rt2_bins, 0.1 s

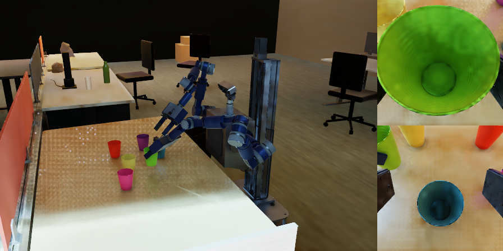R 460 -54 163, 70 15 -69, 22 -98 0, 86. L 550 96 99, 42 -59 -69, -81 -58 -1, 73. Base. Camera 914 1704 854, -31 -89 -34, -94 33 0

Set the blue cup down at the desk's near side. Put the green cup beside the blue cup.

0 128 128 128 128 128 128 0 124 125 129 127 127 124 103 128 128 128
